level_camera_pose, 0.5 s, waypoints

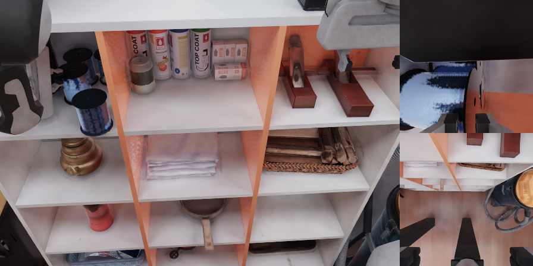R 282 287 485, 0 100 1, 100 -1 7, 78. L -391 510 790, 50 27 82, 15 -96 23, 15. Camera 907, 0 67 74, 100 1 0
R570572371500600501600499507078 L402627447550527582515404523015

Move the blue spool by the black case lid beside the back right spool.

L402627447550526582513404523011
